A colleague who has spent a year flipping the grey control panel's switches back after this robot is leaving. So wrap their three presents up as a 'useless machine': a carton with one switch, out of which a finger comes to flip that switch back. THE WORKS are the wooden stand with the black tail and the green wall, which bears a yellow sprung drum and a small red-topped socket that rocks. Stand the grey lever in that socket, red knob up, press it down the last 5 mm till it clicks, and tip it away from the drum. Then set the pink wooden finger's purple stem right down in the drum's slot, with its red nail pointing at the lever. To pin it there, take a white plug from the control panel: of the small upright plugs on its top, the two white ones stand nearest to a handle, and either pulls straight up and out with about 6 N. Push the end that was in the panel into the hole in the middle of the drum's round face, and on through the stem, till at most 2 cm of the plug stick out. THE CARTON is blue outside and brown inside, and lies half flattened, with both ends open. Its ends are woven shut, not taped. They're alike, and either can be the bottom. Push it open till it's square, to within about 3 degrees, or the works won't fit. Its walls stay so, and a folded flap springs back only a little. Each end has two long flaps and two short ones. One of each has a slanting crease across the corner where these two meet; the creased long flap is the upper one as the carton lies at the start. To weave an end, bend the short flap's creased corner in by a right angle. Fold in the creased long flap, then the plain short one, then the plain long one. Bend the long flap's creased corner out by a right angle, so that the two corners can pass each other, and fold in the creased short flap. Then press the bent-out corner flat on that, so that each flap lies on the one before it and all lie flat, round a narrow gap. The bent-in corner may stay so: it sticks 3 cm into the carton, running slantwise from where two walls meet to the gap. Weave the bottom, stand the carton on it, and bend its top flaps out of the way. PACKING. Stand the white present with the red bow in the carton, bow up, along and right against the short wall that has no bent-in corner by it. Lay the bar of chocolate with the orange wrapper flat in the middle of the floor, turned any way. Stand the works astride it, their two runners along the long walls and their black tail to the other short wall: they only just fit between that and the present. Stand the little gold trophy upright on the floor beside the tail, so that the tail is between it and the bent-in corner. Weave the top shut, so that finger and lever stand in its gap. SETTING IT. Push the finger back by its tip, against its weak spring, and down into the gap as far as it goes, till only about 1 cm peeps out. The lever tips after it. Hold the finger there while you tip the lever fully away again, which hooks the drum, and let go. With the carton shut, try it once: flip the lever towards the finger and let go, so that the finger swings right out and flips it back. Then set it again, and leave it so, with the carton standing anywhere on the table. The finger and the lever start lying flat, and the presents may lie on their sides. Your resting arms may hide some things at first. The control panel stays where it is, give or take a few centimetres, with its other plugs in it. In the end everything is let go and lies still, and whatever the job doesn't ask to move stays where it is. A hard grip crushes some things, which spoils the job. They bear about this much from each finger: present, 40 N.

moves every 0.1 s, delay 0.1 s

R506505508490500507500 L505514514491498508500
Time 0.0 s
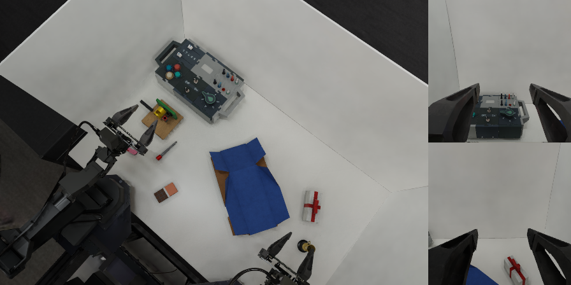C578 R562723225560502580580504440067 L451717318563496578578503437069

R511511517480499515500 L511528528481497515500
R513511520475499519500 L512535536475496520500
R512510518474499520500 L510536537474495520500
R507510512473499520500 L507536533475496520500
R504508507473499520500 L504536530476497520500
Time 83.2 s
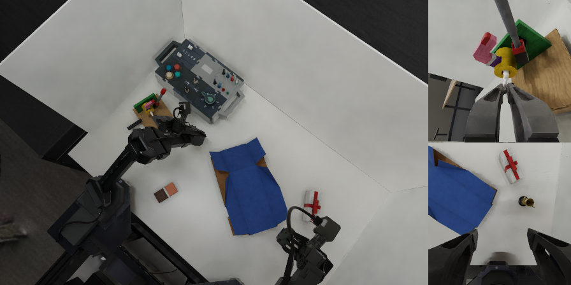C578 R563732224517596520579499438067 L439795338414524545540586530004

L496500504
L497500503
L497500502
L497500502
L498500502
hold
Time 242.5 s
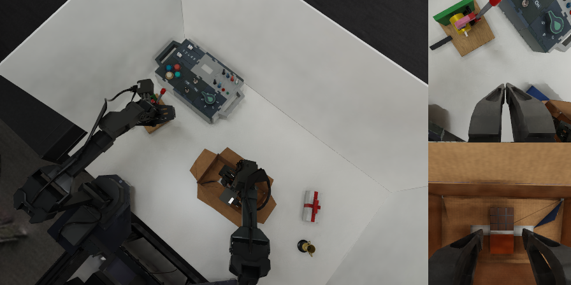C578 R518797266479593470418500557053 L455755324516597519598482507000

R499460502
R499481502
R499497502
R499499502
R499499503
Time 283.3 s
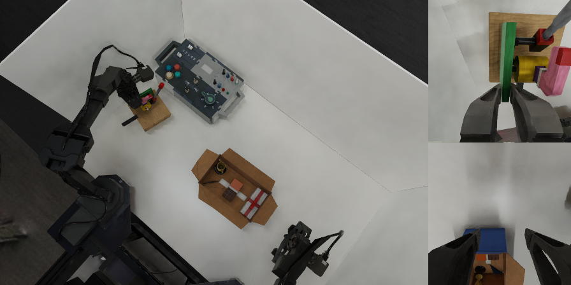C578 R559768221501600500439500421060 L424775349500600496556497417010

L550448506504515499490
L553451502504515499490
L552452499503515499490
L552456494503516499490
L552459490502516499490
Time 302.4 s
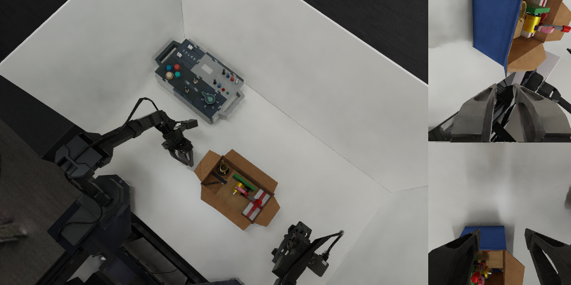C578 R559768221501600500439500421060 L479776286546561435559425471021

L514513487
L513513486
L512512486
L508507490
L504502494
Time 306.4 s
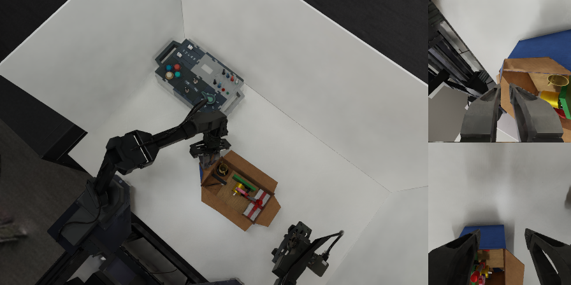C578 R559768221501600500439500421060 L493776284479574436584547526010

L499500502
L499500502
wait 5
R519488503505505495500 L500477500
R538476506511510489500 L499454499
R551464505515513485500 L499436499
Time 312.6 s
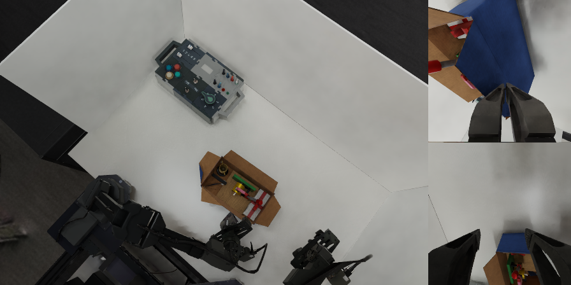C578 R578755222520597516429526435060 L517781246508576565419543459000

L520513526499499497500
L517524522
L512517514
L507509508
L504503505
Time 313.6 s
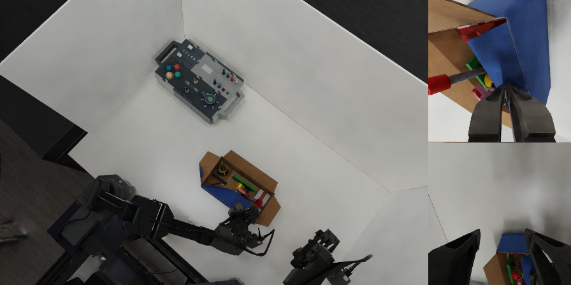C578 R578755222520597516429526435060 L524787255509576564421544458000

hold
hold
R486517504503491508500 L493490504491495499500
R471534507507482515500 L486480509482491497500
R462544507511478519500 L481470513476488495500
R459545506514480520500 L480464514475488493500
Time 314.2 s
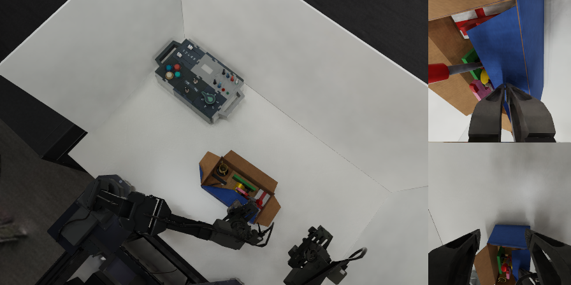C578 R572761225508597524438523425060 L522785257506584554425540447000

R462539508518484517460 L479463509475489492500
R465534509520487515460 L479463505475490490500
R472529508522491511460 L480461503476490488500
R477526507522495508472 L481460502477490487500
R482529512517500505485 L481459501477490486500
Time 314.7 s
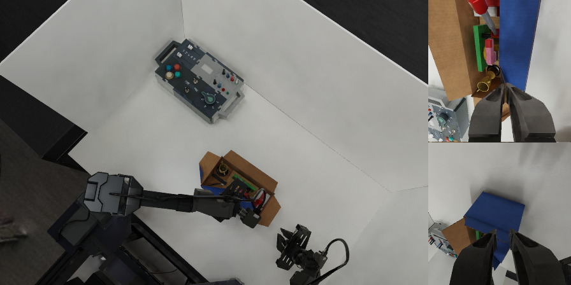C578 R557775229480585549456536418008 L514769262511597522443524422000

R484533517511502503500 L482459499478490485500
R488524512505502502500 L487473499486494490500
R491513505 L493487498493498495500
R494506499 L496499496
R494505497 L498500496
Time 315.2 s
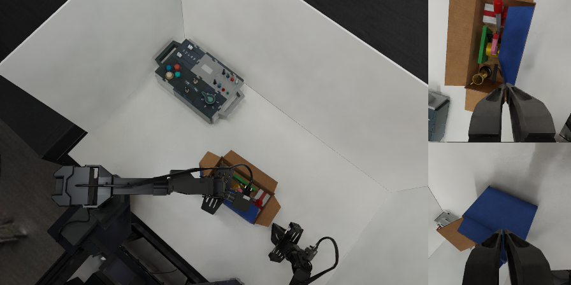C578 R554784234479577560455547424000 L509757263524597503456513411000

R494504498 L498500496
R494504497 L498500497
R495503498 L498500498
R497501499
R498501500
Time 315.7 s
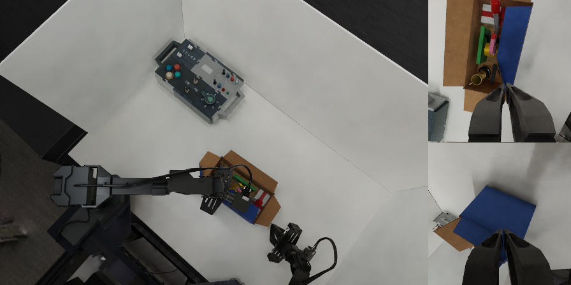C578 R553785234478577560455546424000 L509757262525597502455513412000

hold
hold
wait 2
R491490506
R483480512
R475477518
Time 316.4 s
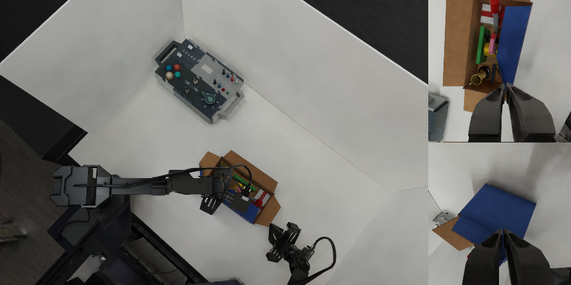C578 R551783235477577560454545424000 L509757262525597502455513412000

R471480521
R470493522
R469503522
R475518518
R480529514
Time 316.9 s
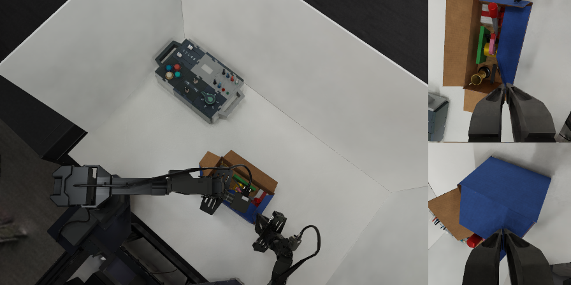C578 R539780244477577560456546423000 L509757262525597502455513412000

R490522508
R496510503
R499503500
hold
hold
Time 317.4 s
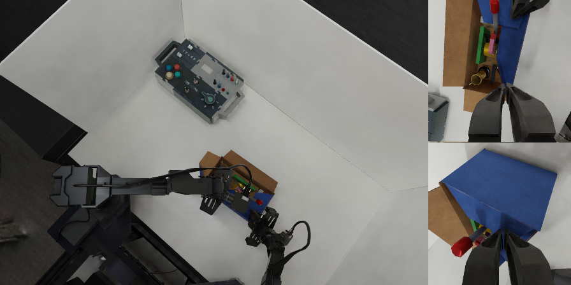C578 R535786247478577560454546424000 L509757262525597502455513412000

hold
R508488490 L511497519
R517474480 L520495538
R533468475 L528493554
R544470474 L529495561
R534480484 L529495559
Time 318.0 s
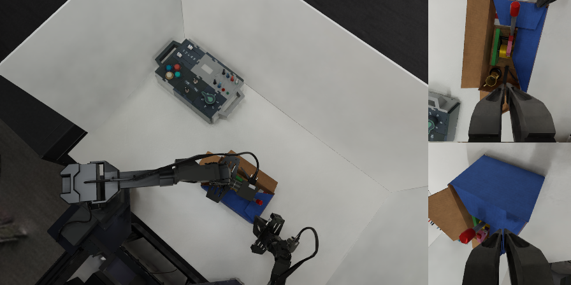C578 R540780240476577559455545422000 L515755274525597502453514413000

R520487494 L529496557498498501500
R508492502 L523514547488498504500
R507493504 L517532538478497507500
R508493504 L511542532472497507500
R507493504 L510541532469497504500
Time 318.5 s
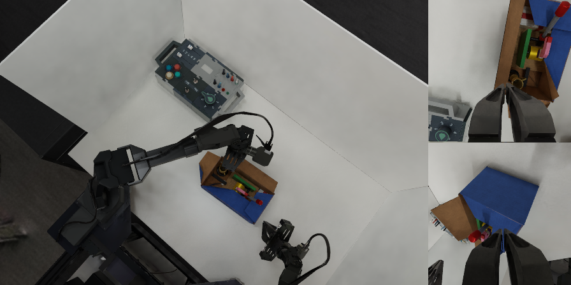C578 R545777236476578558455545422000 L525760293519597486454497411000

R505495503 L507537532468498500500
R504497501 L505533534468498497500
R503498500 L504531526473498495500
R502499500 L505530515478498494500
L509531495487499495500
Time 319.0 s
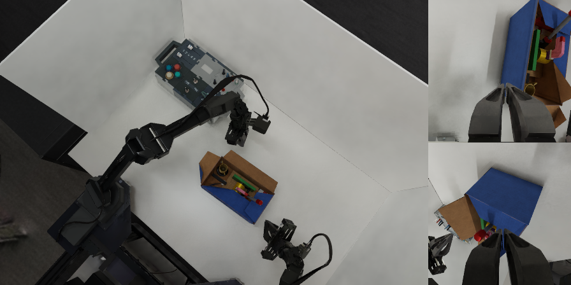C578 R547776237477577560455546423000 L527778306520582447456459420000

L513533479494500497500
L509522480
L505512486
L501504495
hold
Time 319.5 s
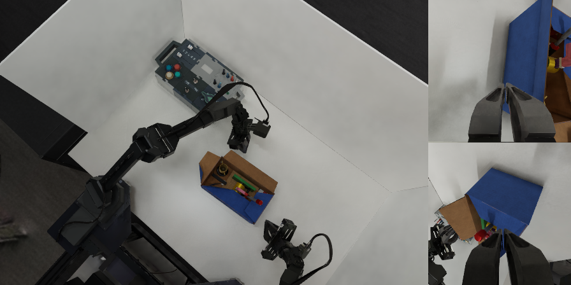C578 R547776237478577560455546423000 L530787301523578442455455423000

hold
hold
hold
hold
L498500501
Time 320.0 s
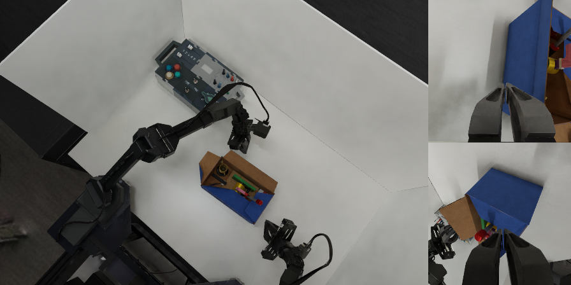C578 R547776237478577560455546424000 L530788301523577441455455423000

L498500501
hold
L500498501
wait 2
L494491491
L487484482499501500500
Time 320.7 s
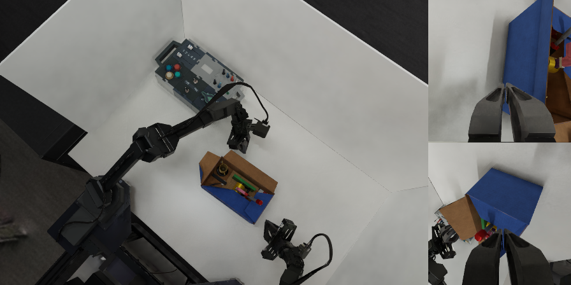C578 R547776237478577560455546424000 L529788301523577440456454423000

L485473476
L485468474
L484474470
L482482465
L482495465
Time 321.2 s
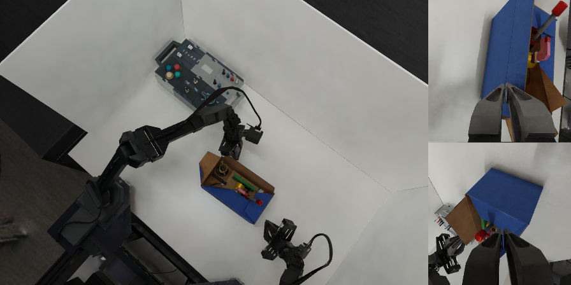C578 R547776237478577560455546424000 L521781292522576439456452424000

L482504465
L486517471
L489527475
L494520483
L497510488
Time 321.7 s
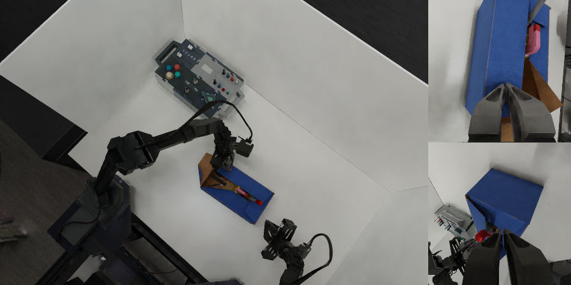C578 R547776237478577560455546424000 L515786283524576440456454423000

L499505490
L499504491
L499504491
L499504491
L499503492
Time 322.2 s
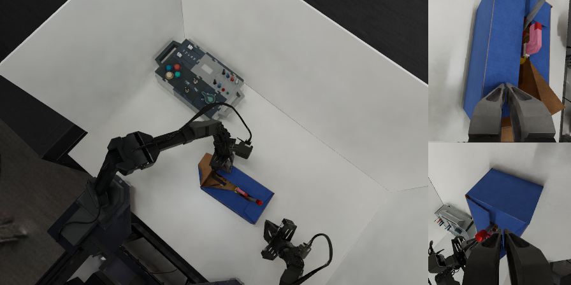C578 R547776237478577560455546424000 L515787282524576440456454423000

L499502497
hold
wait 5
L494482515
L488464528
L476449529498497501500
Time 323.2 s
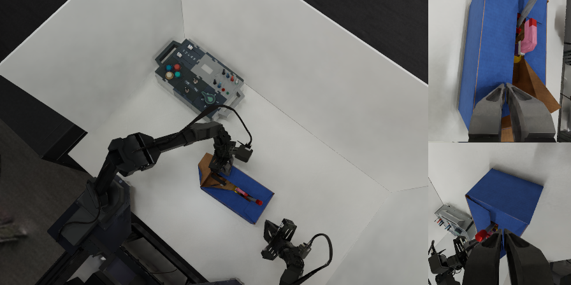C578 R547776237478577560455546424000 L513786281520577439454452425000

L468438526497494500500
L455446514495491503500
L446457507494489507500
L442484505493483512500
L442506506493478515500
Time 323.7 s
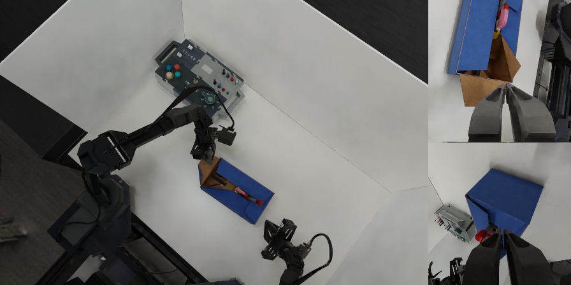C578 R547776237478577560455546424000 L495768287520574436466444425000

L448529505494476516500
L455542504495476516500
L460550502496477516500
L462553500497478517500
L472550501497482516500
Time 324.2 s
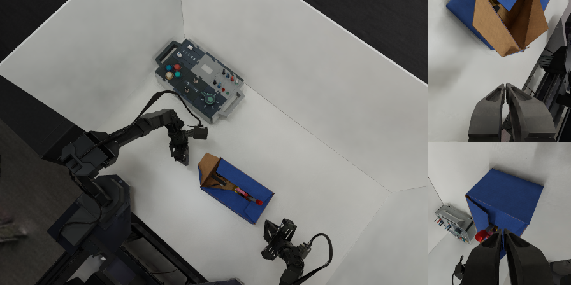C578 R547776237478577560455546424000 L474782288523574437507434425000

L482544502498485514500
L509527509498491508500
L532513516499495504500
L548504522
L554500521
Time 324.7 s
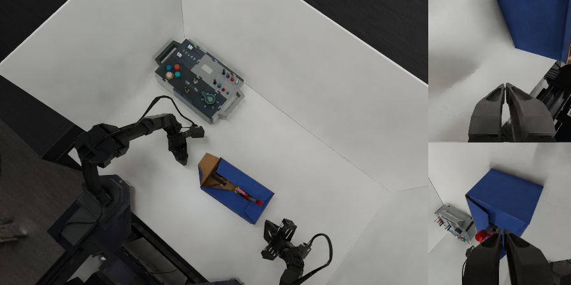C578 R547776237478577560455546424000 L474796291522576439529435429000

L536499515
L518498509
L507498505
L504499504
L503499504
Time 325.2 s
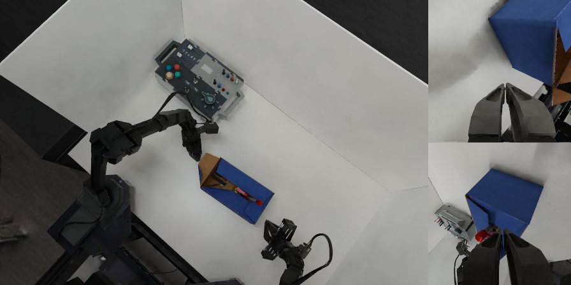C578 R547776237478577560455546424000 L485796295521576439528435429000

L503499504
L503499503
L502499502
hold
hold
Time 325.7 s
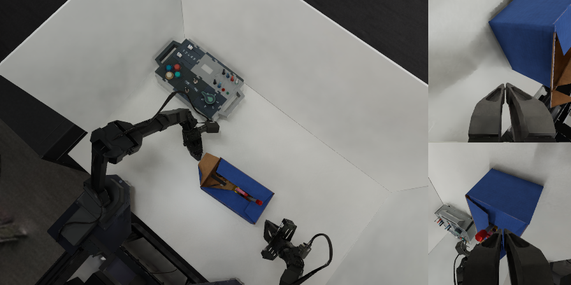C578 R547776237478577560455546424000 L486796295522576439528435429000

hold
L507488498
L515478494501499499500
L517467491
L517459489502501498500
L518460486502502498500
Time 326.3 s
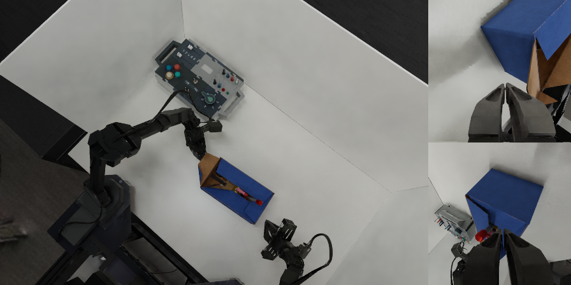C578 R547776237478577560455546424000 L489790294523576439531435431000

L521462484502502498500
L526471480502502498500
L531478478
L533491477
L533502478
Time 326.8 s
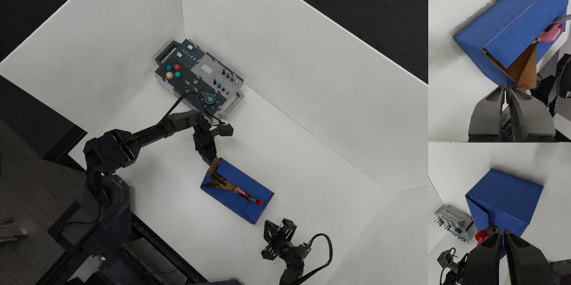C578 R547776237478577560455546424000 L499779287522577440530436430000

L527518482
L523528486
L514521492
L507510495
L503502497
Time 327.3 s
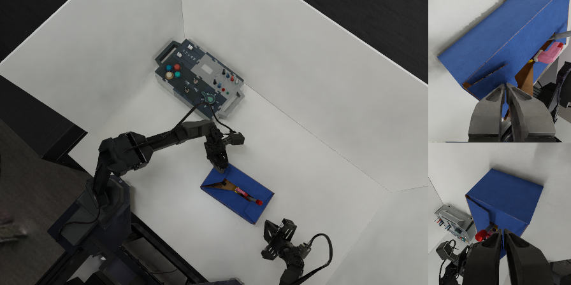C578 R547776237478577560455546424000 L508786281523577440531436430000

L502500497
L502500497
L502500497
L502500498
L501500498
hold
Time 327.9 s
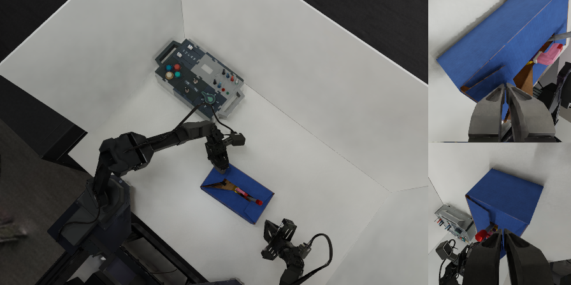C578 R547776237478577560455546424000 L509786281523577440529436429000

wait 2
L496481490504505499500
L492461480509511497500
L486447471515515496500
L482443468519515495500
L478458470524514494500
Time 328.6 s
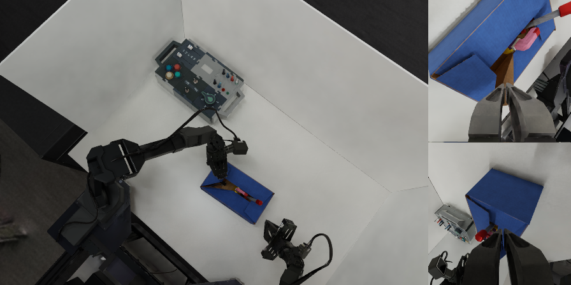C578 R547776237478577560455546424000 L507775274518583447516444418000

L476472473527512493500
L481497480529510491500
L487515484529509489500
L493536488527509486500
L496547488525510484500
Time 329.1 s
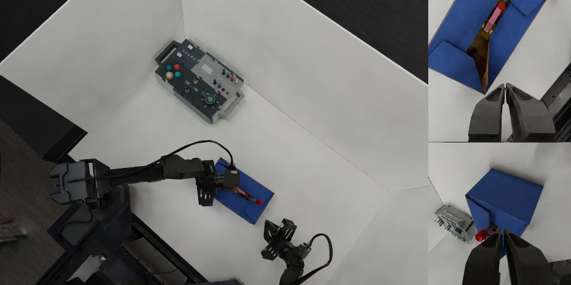C578 R547776237478577560455546424000 L500770262522595480494481402000

L498533494516506489500
L498515499508502495500
L498504505
L498502505
L498502505
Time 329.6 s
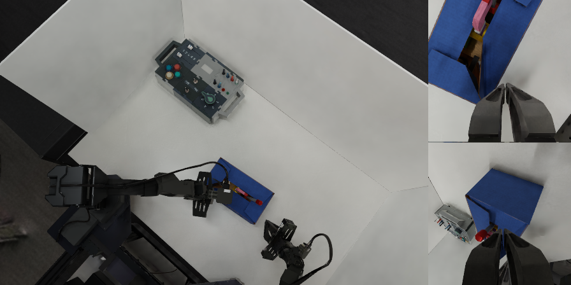C578 R547776237478577560455546424000 L499780259533594495484500401000

L498502504
L498501503
L500500503
L500500503
hold
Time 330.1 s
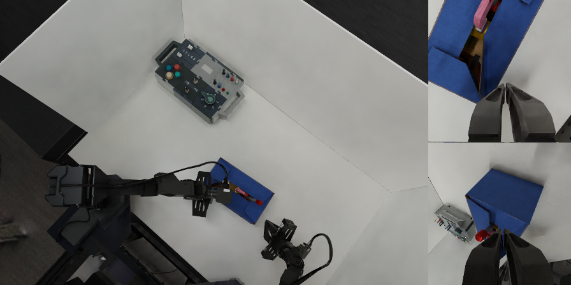C578 R547776237478577560455546424000 L499780259532594495486500401000

hold
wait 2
L502501513
L504503526500501500500
L505508535
L506512535
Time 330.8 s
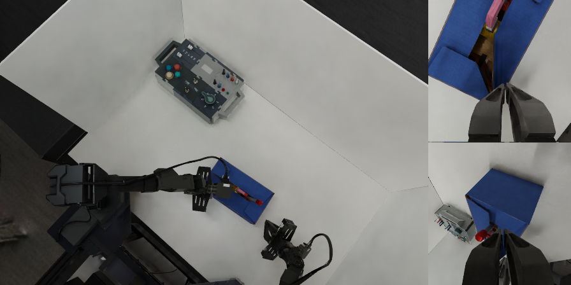C578 R547776237478577560455546424000 L499781265533594496485501401000

L506522525
L506530517
L505522509
L501513503
L497510501
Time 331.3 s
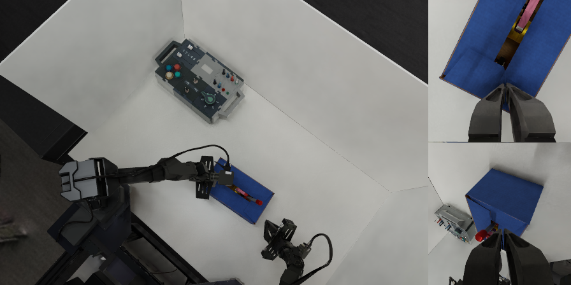C578 R547776237478577560455546424000 L502787274535594496486501401000

L496511500
L496511501
L496511501
L496510500
L496510501
L496511500
R497492510494496508500 L495489500500502503500
R492485520488492515500 L495467500500502503500
R490484522481490516500 L496470496505510507500
R490486518477489514500 L502480494510518508500
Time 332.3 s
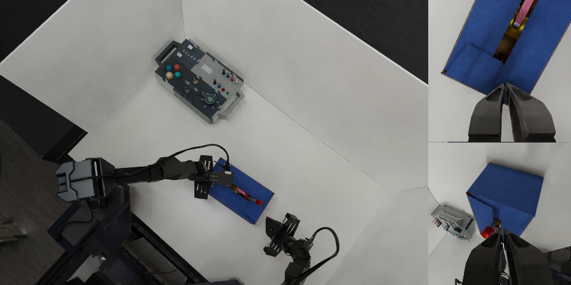C578 R547772241467579552452533419000 L500783274531595495484500401000

R495488513474492509500 L503498490513525511500
R500489509473494506500 L503507487515528512500
R503491506472496501500 L503511489516529513500
R506491504472498499500 L504510490517529513500
R508490504472501495500 L506508492517529513500
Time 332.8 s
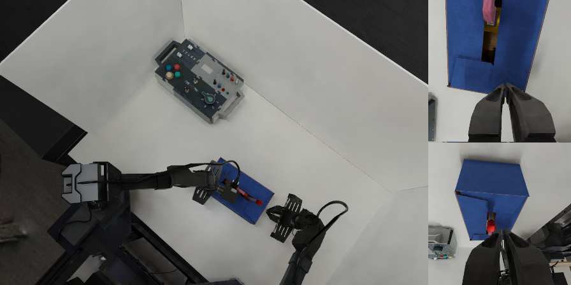C578 R547767246454587516454492411000 L500782271515599507449514415000

R511489504473503493500 L507507493518529514500
R507492502482501494500 L508505494519528513500
R502495501492499497500 L510502494519528513500
R499498501 L512500494520527512500
R499499501 L514498494521526512500
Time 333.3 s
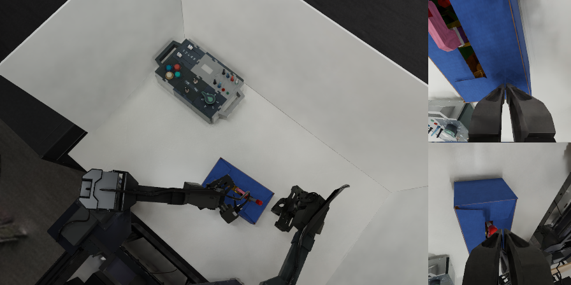C578 R550764247459591492451470418000 L502785269503595530417519448000

R498499501 L517496493522526512500
R498498501 L518493492523526511500
R498498502 L521489489524525510500
R499499501 L523487487525525510500
L524485483526524509500
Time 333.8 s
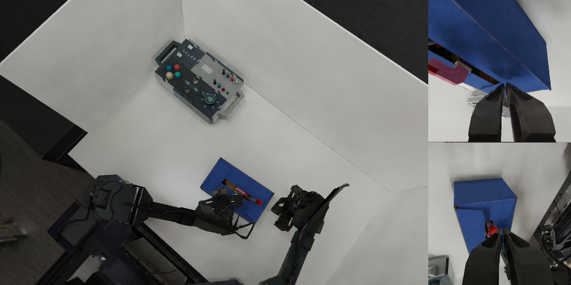C578 R550764247459591491451470418000 L509783266504581558402513489000

L525483481526523508500
L529482478524520506500
L533482476521517505500
L543487478513510502500
L550492482507505501500
